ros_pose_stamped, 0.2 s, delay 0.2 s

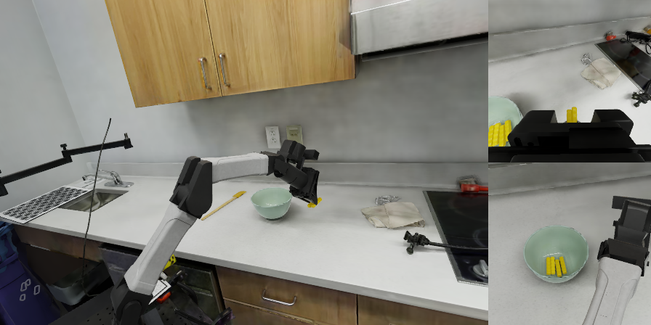R 624 -1 112, 75 -1 -67, 9 -99 11, 18. Camera 33 -554 558, 50 80 -32, 81 -57 -16
pose: {position: {x: 0.6245, y: -0.0012, z: 0.1123}, orientation: {x: 0.910, y: 0.061, z: 0.408, w: 0.033}}
gripper: {position: 0.0180}

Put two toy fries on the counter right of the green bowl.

pose: {position: {x: 0.6015, y: -0.0561, z: 0.0556}, orientation: {x: 0.929, y: -0.020, z: 0.364, w: 0.057}}
gripper: {position: 0.0000}
